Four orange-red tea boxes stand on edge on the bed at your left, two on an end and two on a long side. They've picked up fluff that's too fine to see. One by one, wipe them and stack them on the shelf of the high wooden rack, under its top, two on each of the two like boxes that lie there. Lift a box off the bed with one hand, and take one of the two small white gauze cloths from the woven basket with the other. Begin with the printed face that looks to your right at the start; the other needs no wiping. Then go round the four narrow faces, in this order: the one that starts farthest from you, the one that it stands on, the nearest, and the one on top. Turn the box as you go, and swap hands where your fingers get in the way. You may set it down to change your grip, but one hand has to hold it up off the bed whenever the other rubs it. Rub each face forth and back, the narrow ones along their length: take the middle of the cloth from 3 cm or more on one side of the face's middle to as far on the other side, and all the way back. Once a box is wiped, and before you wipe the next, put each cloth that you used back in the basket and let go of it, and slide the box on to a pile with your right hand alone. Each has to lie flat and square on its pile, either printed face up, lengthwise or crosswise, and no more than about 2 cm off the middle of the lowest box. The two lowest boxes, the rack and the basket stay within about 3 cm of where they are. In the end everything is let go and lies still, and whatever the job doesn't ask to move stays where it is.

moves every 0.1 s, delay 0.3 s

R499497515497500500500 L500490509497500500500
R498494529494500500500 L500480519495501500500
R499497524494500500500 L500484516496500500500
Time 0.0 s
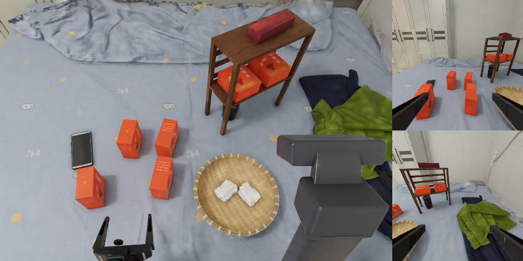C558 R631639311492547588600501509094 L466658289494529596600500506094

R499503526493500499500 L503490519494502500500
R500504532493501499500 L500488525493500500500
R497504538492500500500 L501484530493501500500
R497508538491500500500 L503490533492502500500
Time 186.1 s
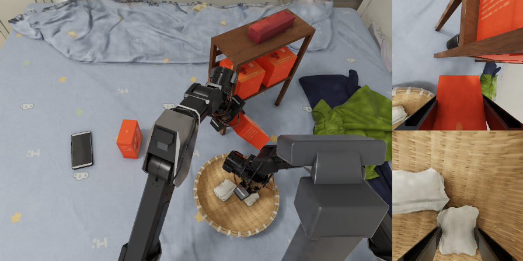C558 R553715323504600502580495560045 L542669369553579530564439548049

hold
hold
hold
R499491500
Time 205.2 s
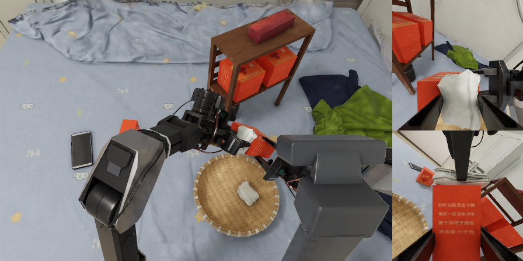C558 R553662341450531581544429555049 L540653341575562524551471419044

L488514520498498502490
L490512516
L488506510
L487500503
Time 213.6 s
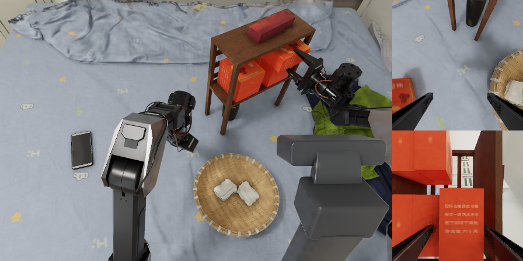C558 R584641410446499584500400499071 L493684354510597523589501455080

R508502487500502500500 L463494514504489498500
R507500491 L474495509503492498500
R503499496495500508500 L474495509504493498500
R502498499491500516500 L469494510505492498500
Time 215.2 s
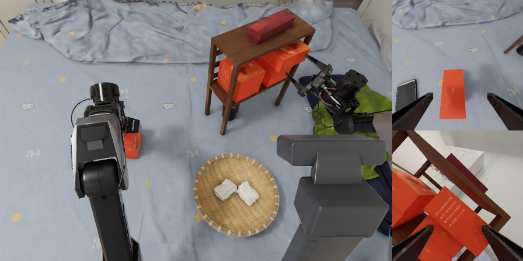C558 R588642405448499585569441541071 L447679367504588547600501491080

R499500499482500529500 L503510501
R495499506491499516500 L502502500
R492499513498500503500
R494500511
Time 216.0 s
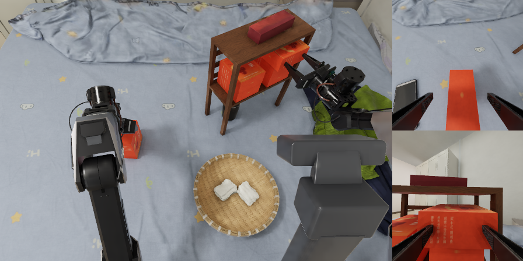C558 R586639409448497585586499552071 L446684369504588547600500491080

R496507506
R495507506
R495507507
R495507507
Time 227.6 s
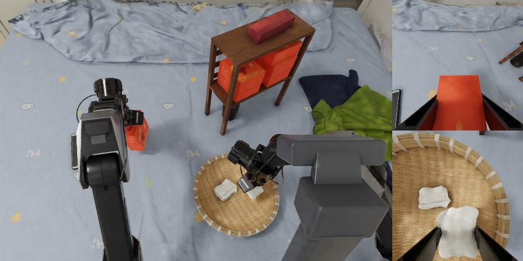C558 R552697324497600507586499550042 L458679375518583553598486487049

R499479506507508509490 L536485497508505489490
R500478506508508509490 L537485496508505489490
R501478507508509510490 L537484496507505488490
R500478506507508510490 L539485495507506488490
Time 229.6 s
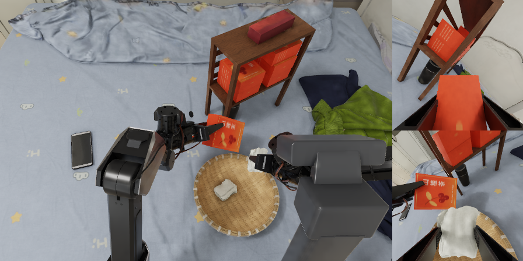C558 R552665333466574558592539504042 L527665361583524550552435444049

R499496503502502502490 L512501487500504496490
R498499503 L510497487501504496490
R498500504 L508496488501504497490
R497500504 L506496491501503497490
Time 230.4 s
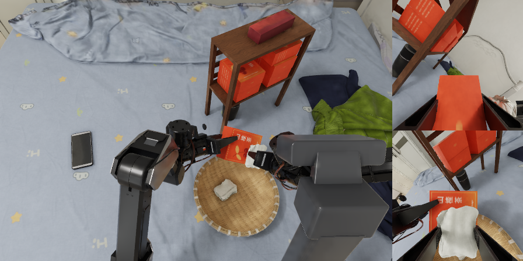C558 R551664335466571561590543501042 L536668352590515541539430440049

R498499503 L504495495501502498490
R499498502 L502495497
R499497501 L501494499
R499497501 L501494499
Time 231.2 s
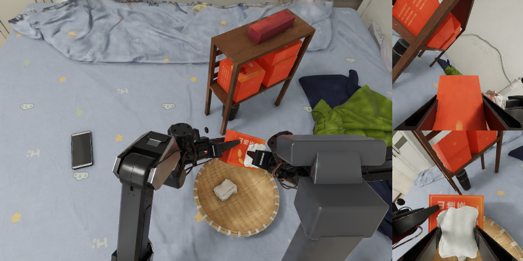C558 R550665336466571561590543501042 L538669349591514539536429440049

L500497500
hold
hold
hold
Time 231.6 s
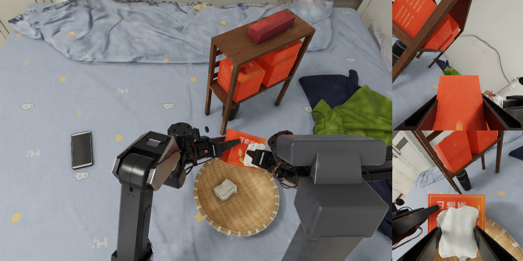C558 R550665336465571562590543501042 L538667349592513538536430439049

hold
R496512496
R492523492
R491532487
R490532485
R492522491
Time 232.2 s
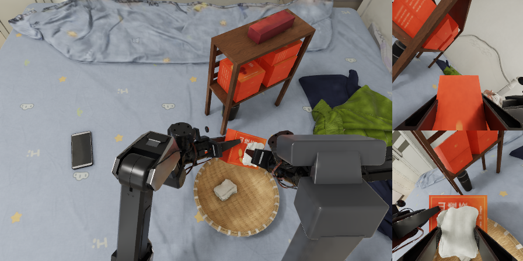C558 R549667336464569563589545501042 L538667349592513538535430438049

R495516496
R501503507
R506495515
R510486524
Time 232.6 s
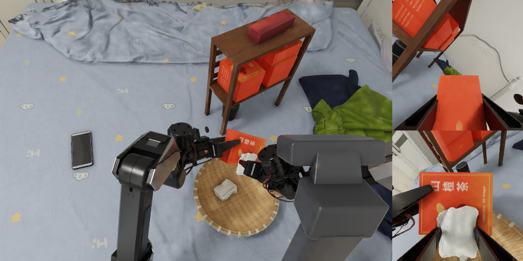C558 R546674333465570562590544501042 L538667349592513538536430439049

R513479532 L502499498
R512480529502503501490 L503499497
R511479529503503502490 L503500497
R512479529 L503500497
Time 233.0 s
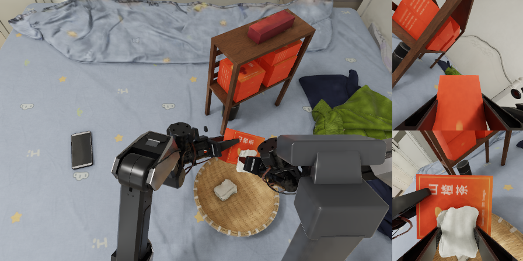C558 R547672338464572559591542503042 L537667350591513540537430439049

R510483524 L502500498
R509486520501503501490 L502500498
R507490515 L501500499
R502500504 L499500500
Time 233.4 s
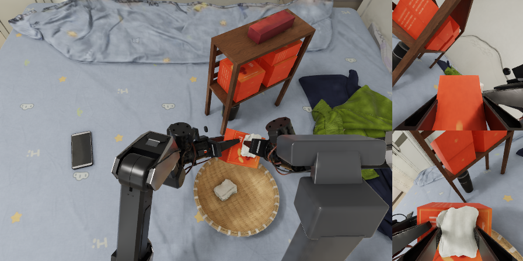C558 R550665348464571561590544503042 L537667350591513539536430439049

R497510492
R492519478
R490525470 L500498502
R490524472498498498490 L500497503
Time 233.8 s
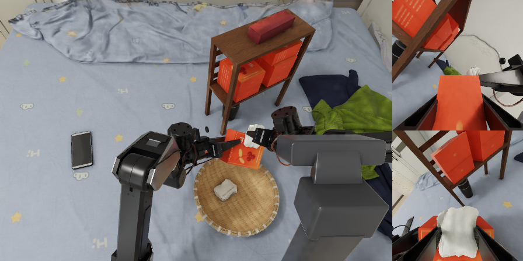C558 R551663351464569563589545501042 L538668349592513538536429439049

R491526472498498497490 L499496503
R490528469498499498490 L499497503
R491528470497498498490 L499498502
R494525475497498497490 L499498502
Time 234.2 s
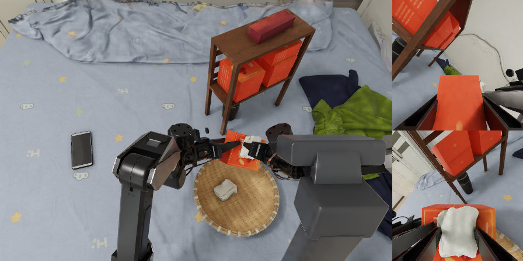C558 R548667343465568564589545501042 L538668349592514537535429439049

R496520479498499497490 L499499502
R499512483498499498490 L499499501
R502506487
R506495491
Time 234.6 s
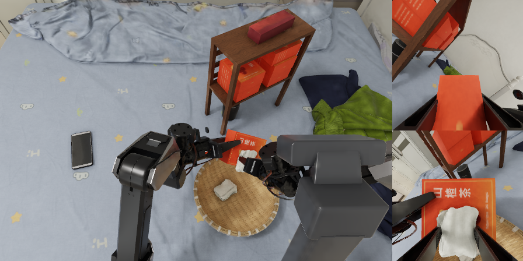C558 R545674334465568564589545501042 L538668349592513538535429438049

R509486492 L500503500
R511479500501496500490 L500504500511501505490
R511477507501492501490 L500505500524503510490
R513479514501489502490 L499505499533504513490
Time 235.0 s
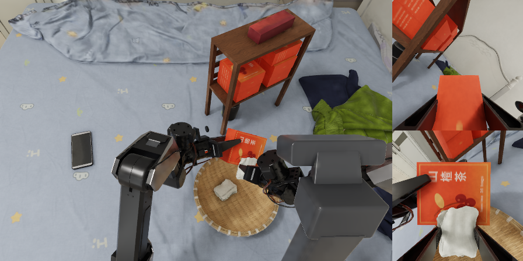C558 R547674329465571561590543502042 L538666349592512538535430438049

R514480519502486502490 L499506499537504515490
R515481523503485503490 L499507499539504516490
R515482525503485503490 L499507499538505517490
R515485526503485502490 L499507499538505517490
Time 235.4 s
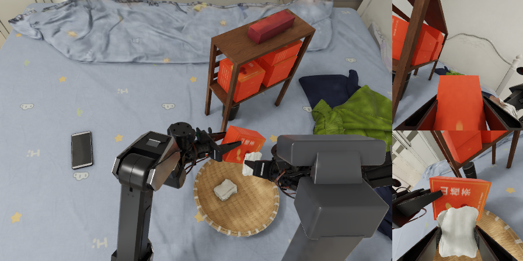C558 R549668332455570555588544517042 L538665349592511538539467414049

R515487526503485502490 L499506500539504516490
R513490525503486502490 L499504500534504514490
R511493522502488502490 L499507499525503511490
R507497515501493501490 L498506500514501507490
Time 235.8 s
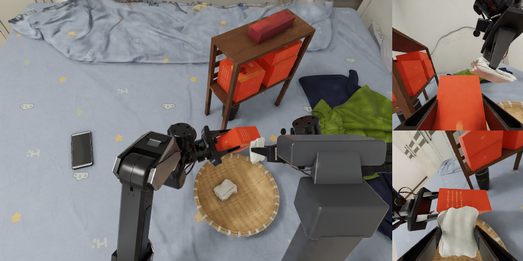C558 R553662341438566542578546544042 L538666349592511538531540414049

R504502512501494500490 L498505500504500503490
R501505510500493500490 L499506500
R502506510500495500490 L499506500
R499507507 L498506500
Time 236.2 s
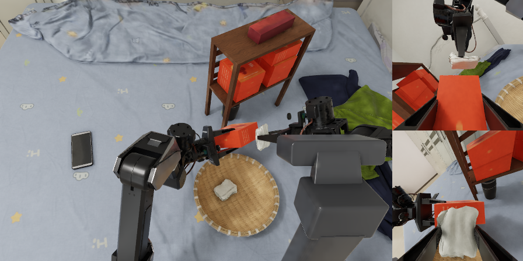C558 R556658347431562536570546555042 L538666349592511538523563426049

R497508503 L498506500
R495508502 L499505500
R494508502 L500503499
R494507502
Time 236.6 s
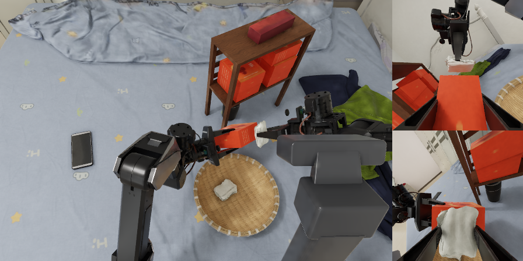C558 R555660351428562532566546560042 L538666349592512538523563426049

R496505501
R499503500
hold
hold
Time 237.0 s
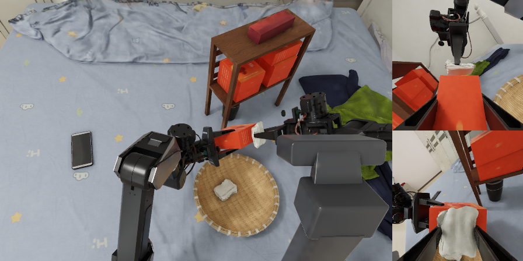C558 R554661351428562531566546560042 L538667349592512538522563425049

R504510508
R509519515499501499490
R511526519
R509525519
R503519514
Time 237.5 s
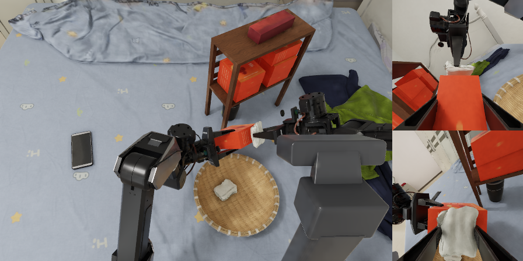C558 R555664354428562532566546560042 L538667349592512538522563425049

R499514508
R491503498
R485495490
R477487481
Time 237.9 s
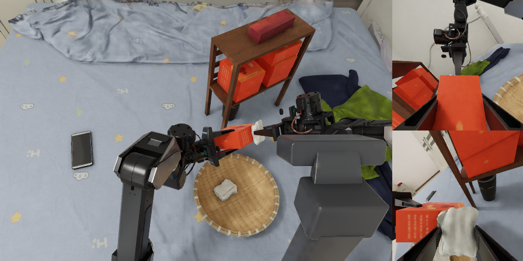C558 R557671359429563532567546558042 L538667349591513539523562425049

R472481475 L501498499
R479484480 L502498498
R479485481 L502498498
R477485480 L502499499
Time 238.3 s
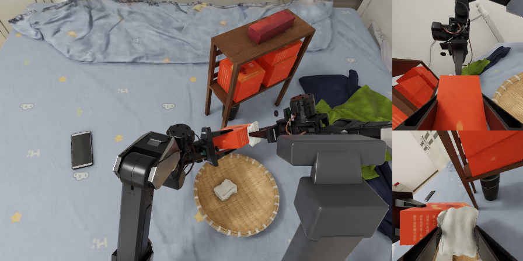C558 R551668355431564533569544557042 L537668349591514539523562425049

R480487483
R485490486500497502490
R489493489
R497499496
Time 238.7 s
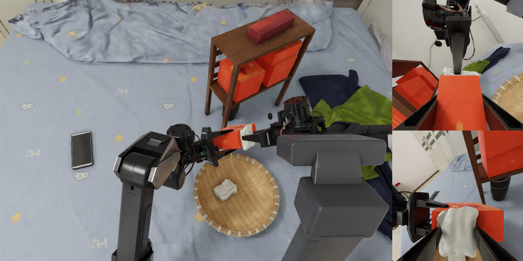C558 R544662349430563533568545558042 L538668349591513539523562425049

R505506505
R517514515
R524520521
R520520517499502498490
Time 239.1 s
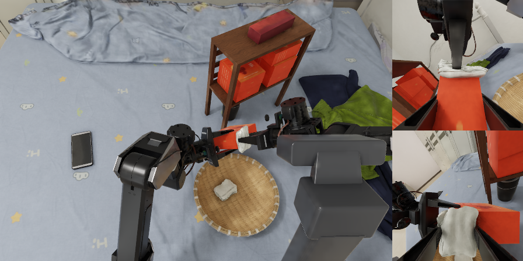C558 R542661347429562532566546559042 L538667349591513538523562425049

R520522516499502498490
R522523517
R521521515498501498490
R516519510498501498490
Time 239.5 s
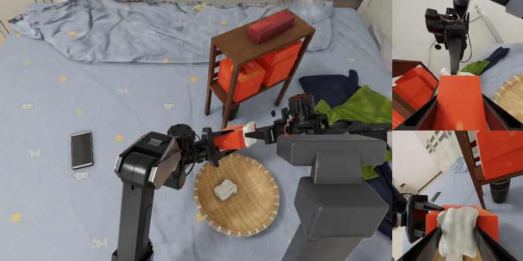C558 R549665354427561532565546560042 L538668349591513538522562425049

R512516509
R513509504
R514502498
R512493491
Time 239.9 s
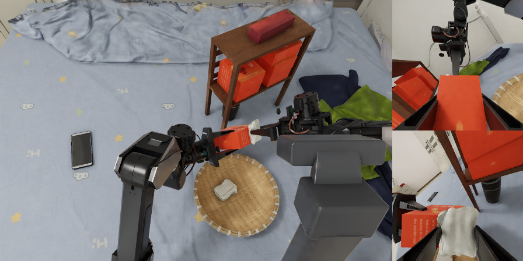C558 R555669359427561532565546560042 L538668349592513538522562425049

R510487487
R510482487501497503490 L499502501485498495490
R512482487503494507490 L499504501471496490490
R516486488504492510490 L499504501461495486490
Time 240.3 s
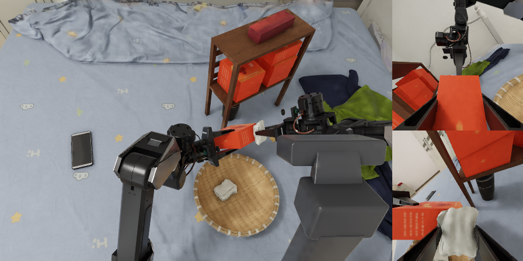C558 R559669358429563532567546559042 L538666349592512538522563426049

R517488488505491512490 L499504500455494484490
R517491487506491513490 L499503500454494484490
R517493487506490513490 L499503500453494484490
R517495487506489513490 L499503501453494484490
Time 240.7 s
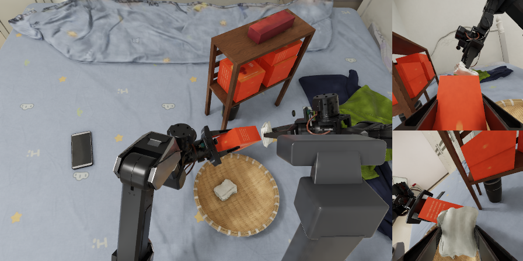C558 R564664353417550524552551568042 L538666349592511538537510408049

R516496488506490514490 L500503501454493484490
R513498489505490513490 L500503501454493483490
R510501489505491512490 L500503500455494484490
R506504494502495507490 L499504500473497491490
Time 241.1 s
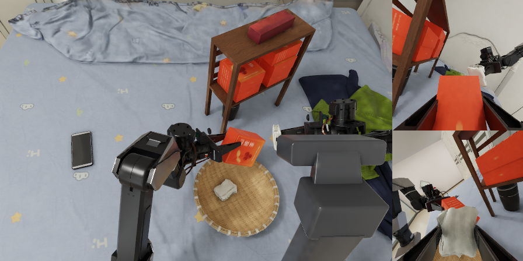C558 R568660348406532515530553579042 L538667349592512538538447424049

R503506495500496505490 L499503501472496491490
R500501494502494507490 L499503501457494485490
R497503496501496504490 L499503501465495488490
R495506498 L499504501477497492490
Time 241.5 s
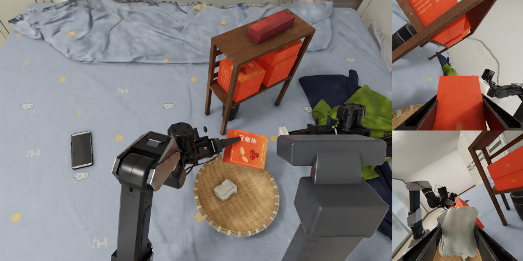C558 R572659345402517505513550585042 L538667349592512538526410466049

R493504499 L499504501479497493490
R492503499 L498504501479497493490
R493503499 L498504501481497494490
R496502499 L498505501476497492490
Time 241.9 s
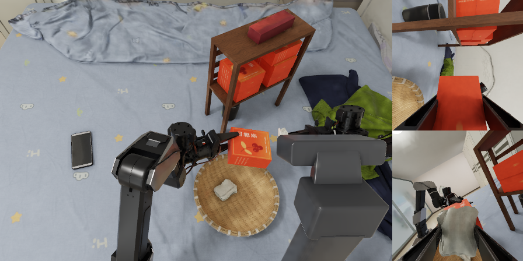C558 R570659344401512501507549587042 L538666349592512538507401514049

R498501499 L499505501469496490490
R500501500 L499505501481497494490
L498505501494499499490
L498505501
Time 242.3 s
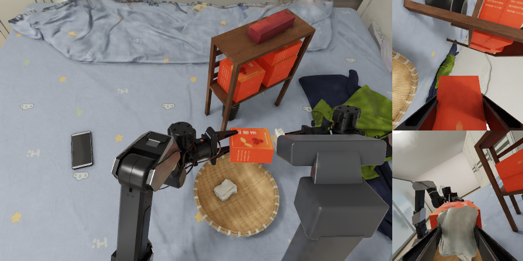C558 R569659343401512501507550587042 L539666349592511538492412547049

L498506501
L498505501
L498505501
L498504501
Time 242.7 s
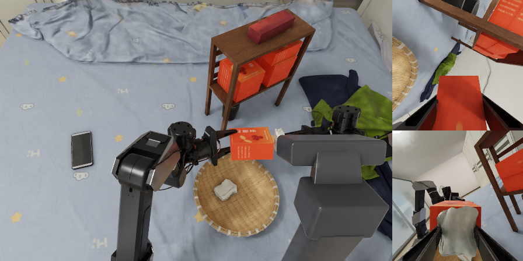C558 R569659343401512501507550587042 L539666349592511538490414550049

L499503501
L500502501
hold
hold
